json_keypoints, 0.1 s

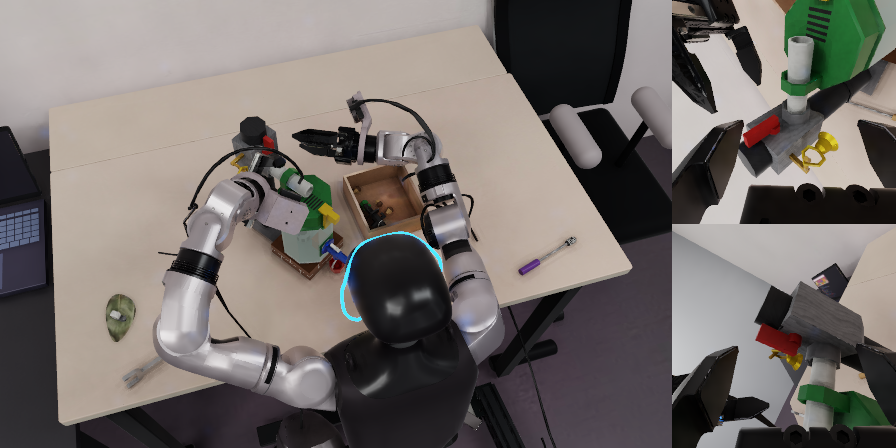R 416 25 276, 43 90 0, 45 -21 -87, 86. L 332 101 285, 59 -42 -69, -41 58 -71, 86. Camera -237 159 1067, 50 -15 -85, -29 -96 0
{"right": {"points": [364.0, -83.3, 276.0, 391.9, 36.3, 321.9, 439.4, 13.8, 230.4]}, "left": {"points": [261.2, 151.6, 367.6, 310.6, 132.0, 247.8, 354.1, 70.9, 322.3]}}

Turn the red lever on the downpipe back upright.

{"right": {"points": [364.2, -83.8, 276.0, 391.9, 35.9, 322.0, 439.9, 13.0, 229.9]}, "left": {"points": [259.9, 149.8, 369.2, 308.8, 128.6, 249.3, 351.8, 67.3, 324.6]}}
